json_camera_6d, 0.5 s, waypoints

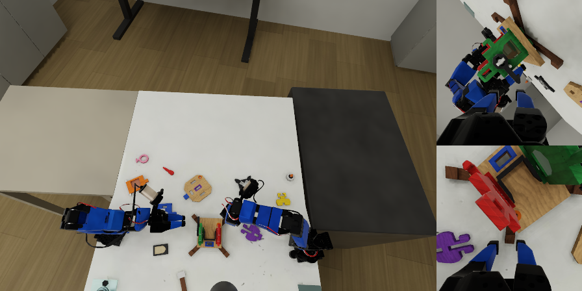R 32 237 760, -7 47 88, -76 -59 26, 25. L -116 229 704, 96 10 26, -24 -24 94, 25. Camera 824, 2 -47 -88
{"right": {"position": [0.032, 0.237, 0.760], "rotation": [-0.643, 0.657, -0.394, -0.763, -0.593, 0.257], "gripper": 0.025}, "left": {"position": [-0.116, 0.229, 0.704], "rotation": [-0.152, 0.967, 0.204, -0.235, -0.236, 0.943], "gripper": 0.025}}

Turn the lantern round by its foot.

{"right": {"position": [0.030, 0.236, 0.769], "rotation": [-0.750, 0.576, -0.326, -0.662, -0.659, 0.357], "gripper": 0.025}, "left": {"position": [-0.139, 0.217, 0.679], "rotation": [-0.418, 0.817, 0.398, -0.300, -0.537, 0.788], "gripper": 0.026}}
